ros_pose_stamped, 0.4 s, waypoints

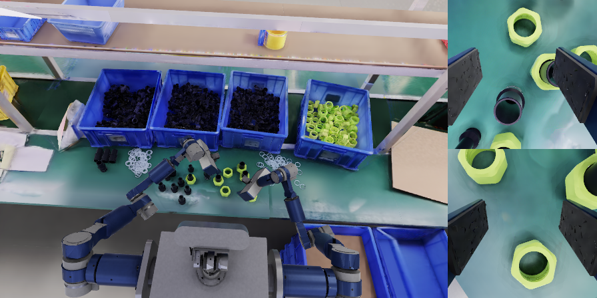R 444 -115 62, 24 34 -91, 83 -56 1, 60. L 535 24 102, 17 -37 -91, -91 -42 0, 59. Camera -110 -19 1246, 55 1 -84, 5 -100 3
right_pose: {position: {x: 0.4442, y: -0.1147, z: 0.0621}, orientation: {x: -0.862, y: -0.459, z: -0.189, w: 0.098}}
right_gripper: {position: 0.0599}
left_pose: {position: {x: 0.5353, y: 0.0245, z: 0.1021}, orientation: {x: 0.825, y: -0.526, z: 0.174, w: 0.111}}
left_gripper: {position: 0.0594}

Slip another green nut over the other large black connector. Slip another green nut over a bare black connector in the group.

right_pose: {position: {x: 0.4360, y: -0.1359, z: 0.0603}, orientation: {x: -0.882, y: -0.421, z: -0.192, w: 0.087}}
right_gripper: {position: 0.0606}
left_pose: {position: {x: 0.5456, y: -0.0145, z: 0.1023}, orientation: {x: 0.849, y: -0.486, z: 0.181, w: 0.101}}
left_gripper: {position: 0.0618}
